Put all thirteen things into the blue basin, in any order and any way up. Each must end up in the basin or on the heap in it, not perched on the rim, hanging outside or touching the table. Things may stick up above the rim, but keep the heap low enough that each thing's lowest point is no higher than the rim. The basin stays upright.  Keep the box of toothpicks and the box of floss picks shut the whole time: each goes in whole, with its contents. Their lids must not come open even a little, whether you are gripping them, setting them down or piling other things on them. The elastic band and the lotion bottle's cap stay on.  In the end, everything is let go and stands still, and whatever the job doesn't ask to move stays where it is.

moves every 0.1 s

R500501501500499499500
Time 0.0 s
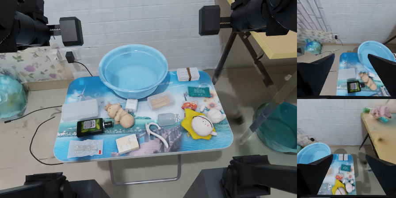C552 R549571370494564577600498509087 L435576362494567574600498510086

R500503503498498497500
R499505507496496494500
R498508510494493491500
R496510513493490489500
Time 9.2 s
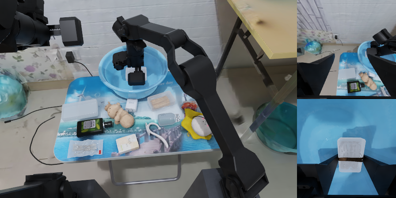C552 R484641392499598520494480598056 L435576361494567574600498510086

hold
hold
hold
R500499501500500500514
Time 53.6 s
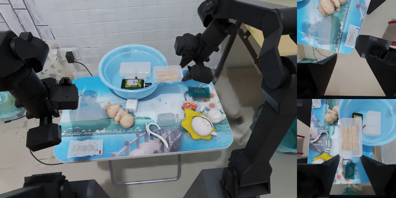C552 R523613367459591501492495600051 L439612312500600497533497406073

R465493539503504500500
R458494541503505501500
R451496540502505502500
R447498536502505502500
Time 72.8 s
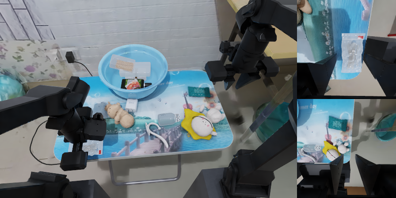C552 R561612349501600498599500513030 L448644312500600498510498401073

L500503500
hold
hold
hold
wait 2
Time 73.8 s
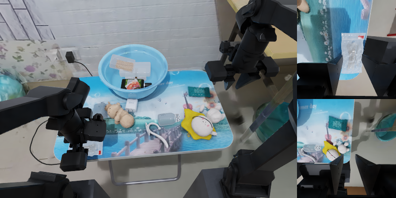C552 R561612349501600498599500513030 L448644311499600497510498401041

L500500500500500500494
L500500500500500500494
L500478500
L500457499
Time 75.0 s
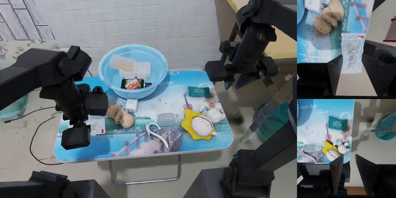C552 R561612349501600498599500513030 L453625319502600499519498402041

hold
L501500501
L501498504500497500490
L502496508500495499490
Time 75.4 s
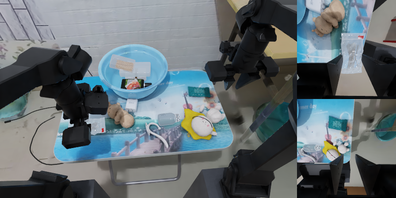C552 R561612349501600498599500513030 L453624320502600499521498402041

L505493513502492499504
L506492517502490499500
L508491520502487499500
L509490524502485499500
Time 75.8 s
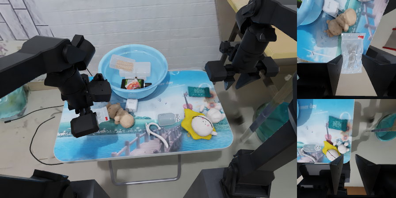C552 R561612349501600498599500513030 L455621327503600501536500407041

L511489527503484498490
L512488530503481498490
L513488532503480497504
L516488534503479497500
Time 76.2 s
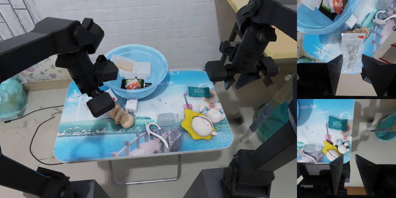C552 R561612349501600498599500513030 L460617340504600506559503419041

L516489535503478496500
L518489536504477496500
L519491536503476495490
L521491537503476494490
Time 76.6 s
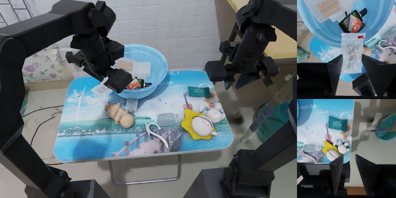C552 R561612349501600498599500513030 L467613355506599512582502442041

L522492536503476493504
L522493535503476493500
L523495534503477493500
L523496533503477493490
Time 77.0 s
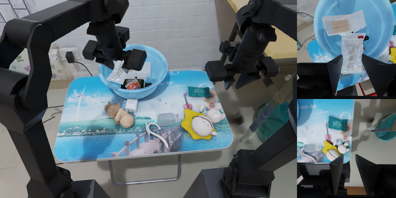C552 R561612349501600498599500513030 L475611369509598518596497472041

L523498531502477492490
L523498529502478492504
L522499527501479492500
L521500525501481492500
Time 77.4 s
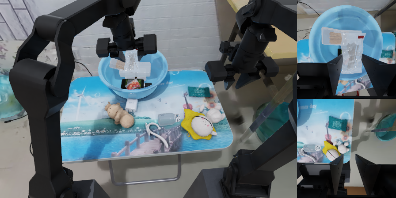C552 R561612349501600498599500513030 L483611381512596524599488502041

L520501523501482492500
L519502519501483493490
L517501517501485493490
L515501514501487494504
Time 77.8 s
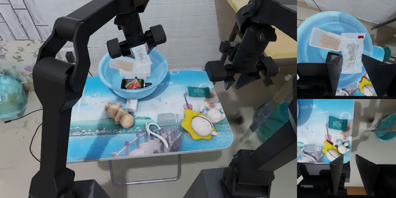C552 R561612349501600498599500513030 L490612388514595528595480523041

L513502512500489495500
L510502510500492496500
L508501507500494497500
L504501504500496498490
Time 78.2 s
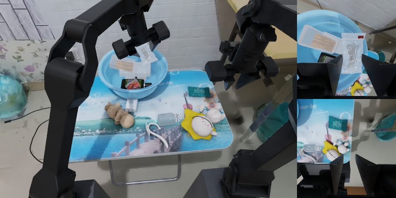C552 R561612349501600498599500513030 L493613392515594530590475535041

L503500501
L502500499500500499504
hold
hold
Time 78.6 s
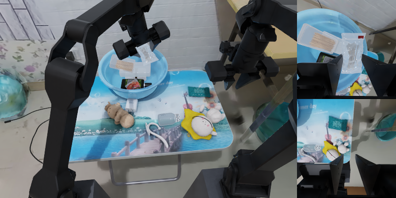C552 R561612349501600498599500513030 L494613392515594530590474536041

hold
L500500500500500500490
L501518501497500502490
L501551501490500505504
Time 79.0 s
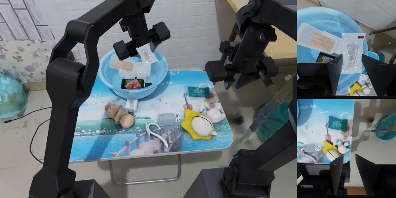C552 R561612349501600498599500513030 L494618392514595528590476536041

L500562500488500505500
L499538500493500503500
L499509500
L500498501500500500490
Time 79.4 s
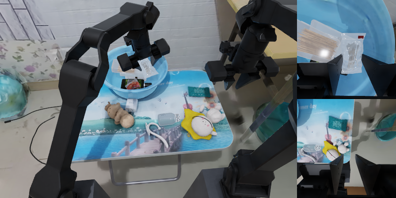C552 R561612349501600498599500513030 L494631392511598519591482538041

hold
L500500500500500500504
hold
hold
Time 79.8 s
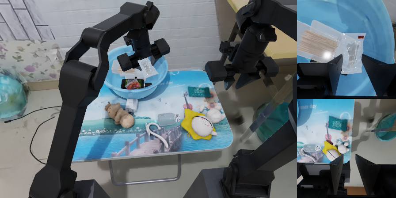C552 R561612349501600498599500513030 L494631392511598519591482538041

hold
L499499500500500500520
L500499501500500500520
L500499500500500500512
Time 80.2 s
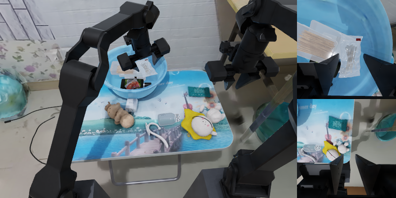C552 R561612349501600498599500513030 L494630392511598519591482538062

hold
L500481499503500499500
L499460500507500497500
L497458489505497501508
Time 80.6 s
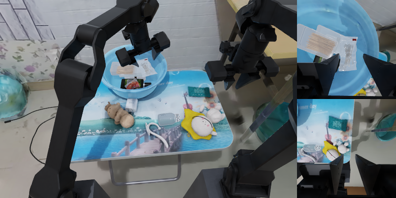C552 R561612349501600498599500513030 L494621392512596524591479537063

L493466477501494506508
L496485483499496505505
L498496492
hold
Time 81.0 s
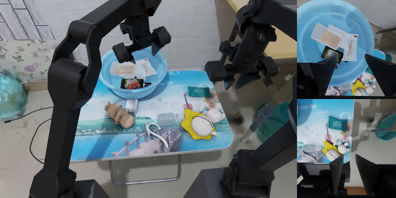C552 R561612349501600498599500513030 L492615386506597524590484541070

hold
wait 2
L501500499
L501500494499499501500
L502499486
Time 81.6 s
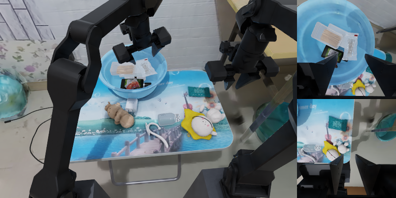C552 R561612349501600498599500513030 L492615385506597524590485541070

L503500478499498502500
L502500472499497503500
L500502467499496503500
L498503462499496503500
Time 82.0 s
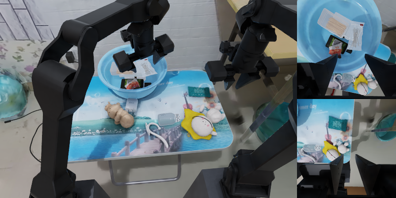C552 R561612349501600498599500513030 L493615373501597523589489545070

L497505458499496504500
L494506455499497505500
L490509455500497505500
L488509455501496504500
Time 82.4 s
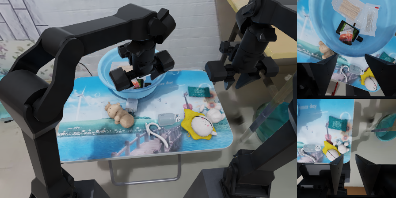C552 R561612349501600498599500513030 L490616355494597522587495549070

L486511457501496504500
L484512459501497503500
L483513463501497503500
L485512468501497503500
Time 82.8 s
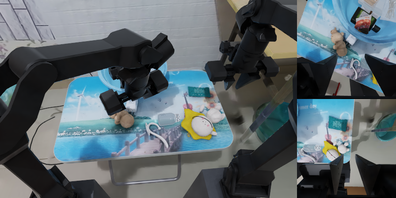C552 R561612349501600498599500513030 L484620339488596524585498552070

L486511474501498503500
L489509481
L493505489
L498501496
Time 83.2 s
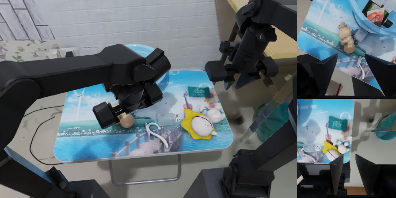C552 R561612349501600498599500513030 L481623333486596524584499553070

hold
hold
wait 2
L500506502501499501500
L498520507
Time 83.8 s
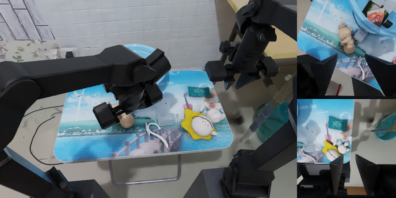C552 R561612349501600498599500513030 L481624333485596525584499554070

L496536511
L493544512
L491541510499499500500
L493528506
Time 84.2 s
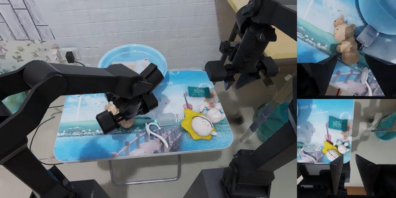C552 R561612349501600498599500513030 L478638337485596525584499555070

L497512502
L499503499
hold
hold
hold
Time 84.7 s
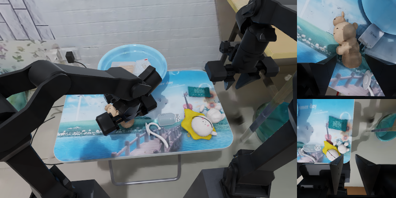C552 R561612349501600498599500513030 L477641338485596525583499556070

L500500500500500500460
L500500499500500500460
L500499500500500500474
L500499500500500500495
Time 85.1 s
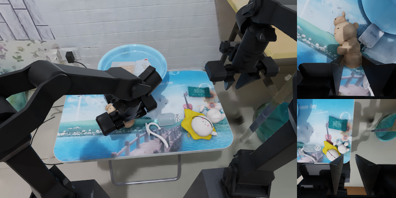C552 R561612349501600498599500513030 L477641338485596525583499555034

hold
L500500501500500500495
L503484496500500500495
L505468491500500500505
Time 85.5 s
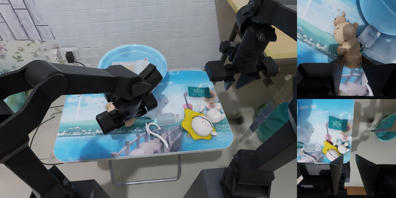C552 R561612349501600498599500513030 L478637337485596525583499555034

L508459488
L507461487
L507460502504497497500
L505459515508493495500
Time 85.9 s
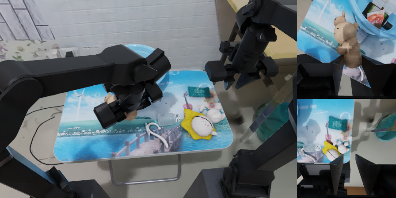C552 R561612349501600498599500513030 L481621335486595527582496557034

L507463529508492494500
L510467536507493495500
L507482524504496498500
L502494508
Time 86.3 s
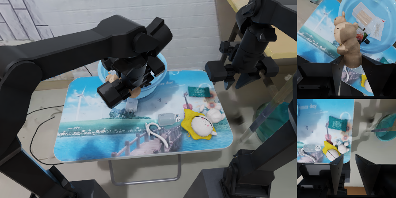C552 R561612349501600498599500513030 L484611346488593534577487563034

hold
hold
hold
L501500503
L506497513501499499500
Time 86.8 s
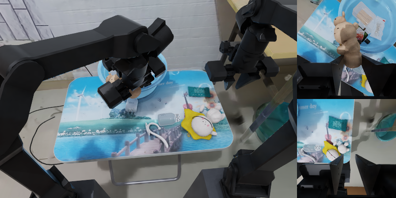C552 R561612349501600498599500513030 L484611347488593534577487563034

L511494527503497497500
L517491538505496496500
L519492547506495496500
L520492554506494496500
